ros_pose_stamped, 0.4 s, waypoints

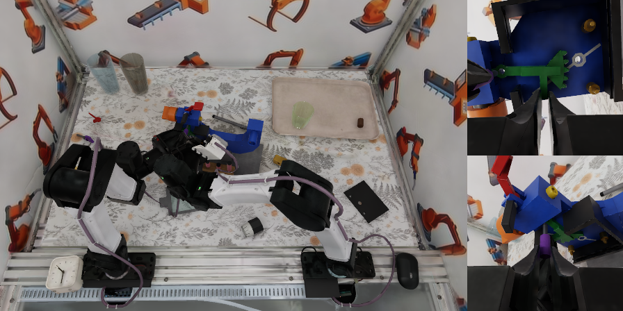R 323 123 183, 99 -11 -9, -14 -67 -73, 11. L 373 154 131, 64 -76 -8, 2 12 -99, 7. Camera -172 7 954, 49 -2 -87, -1 -100 2
right_pose: {position: {x: 0.3234, y: 0.1226, z: 0.1826}, orientation: {x: -0.660, y: 0.331, z: -0.632, w: 0.236}}
right_gripper: {position: 0.0112}
left_pose: {position: {x: 0.3732, y: 0.1539, z: 0.1312}, orientation: {x: -0.219, y: 0.701, z: -0.626, w: 0.262}}
left_gripper: {position: 0.0071}

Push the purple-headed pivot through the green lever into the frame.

right_pose: {position: {x: 0.3263, y: 0.1212, z: 0.1817}, orientation: {x: -0.660, y: 0.330, z: -0.631, w: 0.239}}
right_gripper: {position: 0.0000}
left_pose: {position: {x: 0.3732, y: 0.1541, z: 0.1316}, orientation: {x: -0.216, y: 0.701, z: -0.626, w: 0.264}}
left_gripper: {position: 0.0000}
